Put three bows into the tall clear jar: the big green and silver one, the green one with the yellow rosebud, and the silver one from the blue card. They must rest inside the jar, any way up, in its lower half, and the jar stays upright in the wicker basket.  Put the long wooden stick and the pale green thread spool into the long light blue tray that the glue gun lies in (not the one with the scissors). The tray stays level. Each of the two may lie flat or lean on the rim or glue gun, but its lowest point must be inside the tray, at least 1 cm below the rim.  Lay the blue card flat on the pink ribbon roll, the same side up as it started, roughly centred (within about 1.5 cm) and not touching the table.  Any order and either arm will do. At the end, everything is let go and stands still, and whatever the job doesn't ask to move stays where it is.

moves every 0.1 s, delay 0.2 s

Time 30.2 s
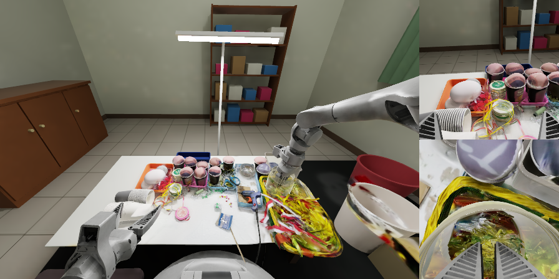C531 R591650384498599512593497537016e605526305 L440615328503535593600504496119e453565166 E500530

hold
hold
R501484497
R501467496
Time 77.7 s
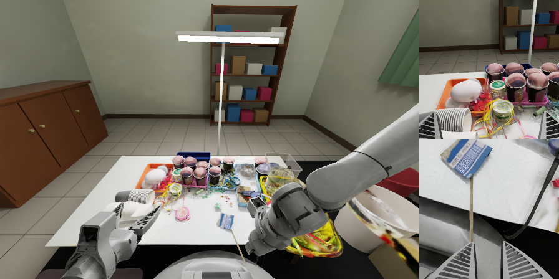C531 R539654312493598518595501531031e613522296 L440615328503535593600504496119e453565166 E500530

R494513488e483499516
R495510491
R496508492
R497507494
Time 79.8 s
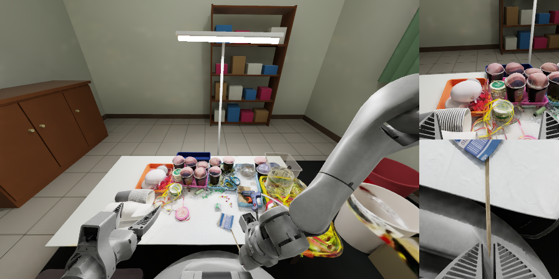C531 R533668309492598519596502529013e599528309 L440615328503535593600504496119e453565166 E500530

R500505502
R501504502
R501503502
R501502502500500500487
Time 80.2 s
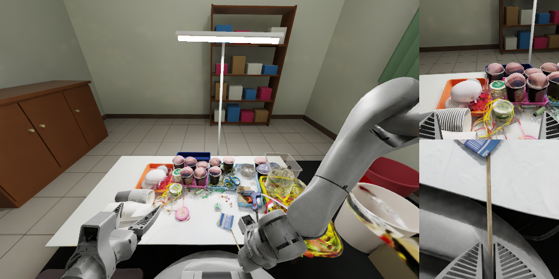C531 R533671309492598519595502530013e597529310 L440615328503535593600504496119e453565166 E500530

R501501502500500500487
R501501502
hold
hold
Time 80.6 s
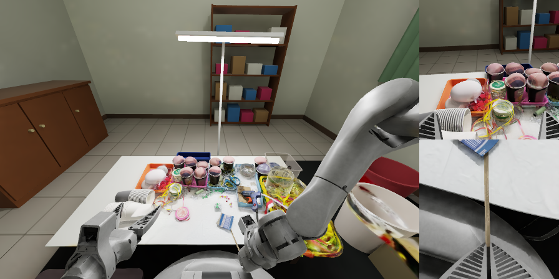C531 R533671310492598519595502530000e597529310 L440615328503535593600504496119e453565166 E500530

hold
R506498495
R511496491
R510482496
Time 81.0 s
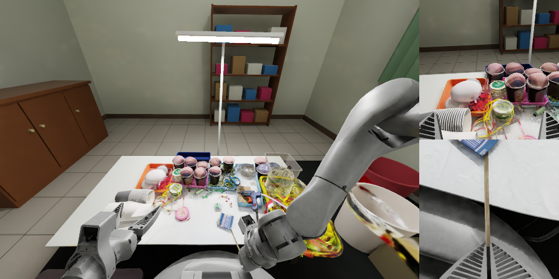C531 R534672309492598519595502530000e598528310 L440615328503535593600504496119e453565166 E500530

R509470503
R509461508
R509458511
R504473510
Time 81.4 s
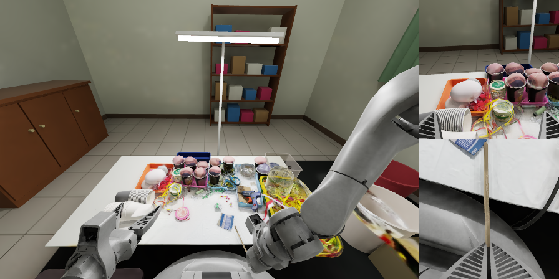C531 R539664307493598518595502530000e602521306 L440615328503535593600504496119e453565166 E500530

R500489506
R500498500
hold
hold
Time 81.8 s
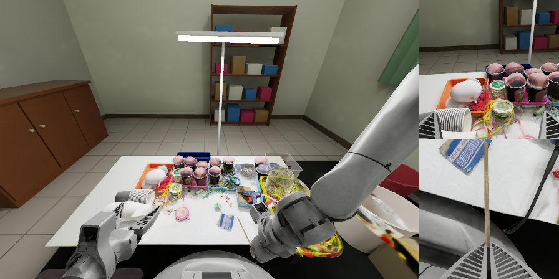C531 R541656310492598519595502530000e605511301 L440615328503535593600504496119e453565166 E500530

hold
R501493513500501500500
R503487526499503500500
R503483538500504500500
R503488527501503500500e510498490
R503490527501503500500e511504491
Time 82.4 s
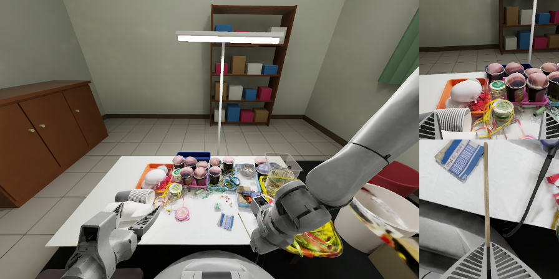C531 R542653315493598517596502527000e606508300 L440615328503535593600504496119e453565166 E500530

R504491532500504500500
R505490537500504500500
R503492525
R503495526501503500500e503506499
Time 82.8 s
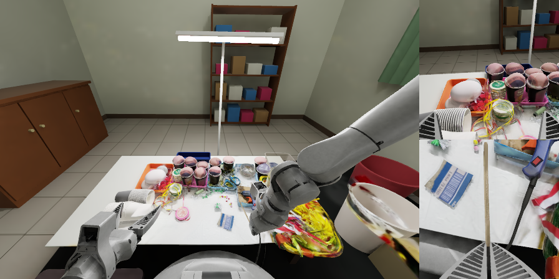C531 R543649326494598517597502522000e609508297 L440615328503535593600504496119e453565166 E500530

R503496533500504500500e502509502
R507499536500504500500
R504500522
R503501522499503500500
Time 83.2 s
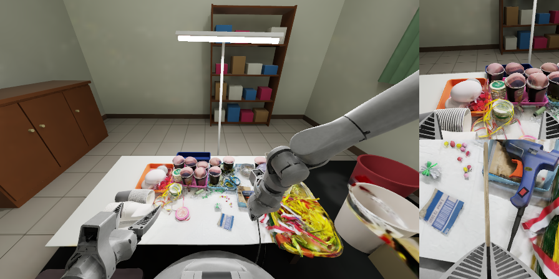C531 R545646338495598518598502518000e609508297 L440615328503535593600504496119e453565166 E500530

R503501530499504500500
R505501537500503499500
R503502522e498513506
R503502522499502500500e499516505
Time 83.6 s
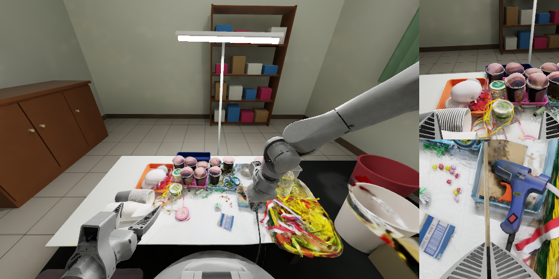C531 R547646350495598518599502514000e607510300 L440615328503535593600504496119e453565166 E500530

R507504529499504500500
R506503535499504500500
R503502522
R502502522500502499500e494515507
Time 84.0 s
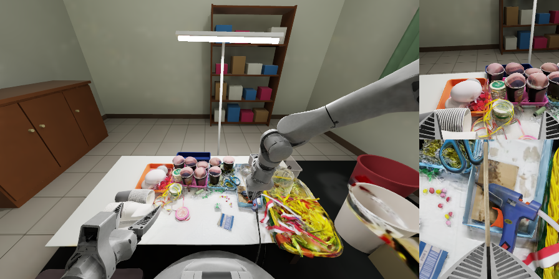C531 R549646361496598518599502510000e605514303 L440615328503535593600504496119e453565166 E500530

R502502530500503500500e491520510
R506506533499504500500
R503505520
R499507521
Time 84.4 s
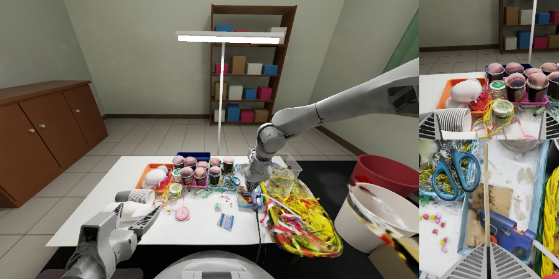C531 R550646373497598518600502506000e601519306 L440615328503535593600504496119e453565166 E500530

R498509529e483525512
R499511534e479531514
R505512517
R502522509
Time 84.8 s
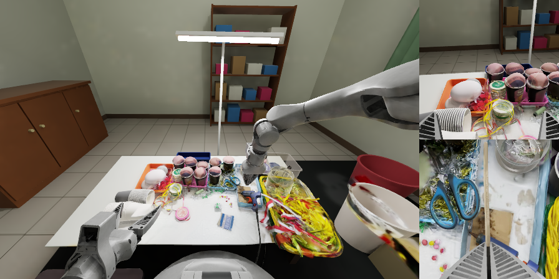C531 R550647385496598518600503505000e595525311 L440615328503535593600504496119e453565166 E500530

R500531511
R499533509
R499529504
R499526500e493524501
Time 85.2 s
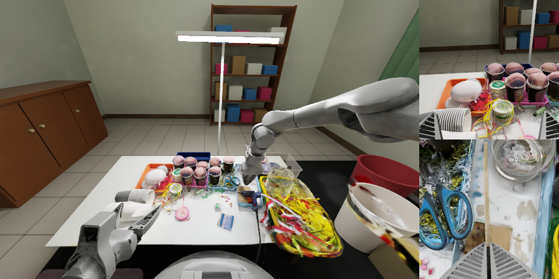C531 R551656390497598517600502505000e590534314 L440615328503535593600504496119e453565166 E500530

R500520499e496519499
R503516497
R502508500500500499514
R501503501500499499513
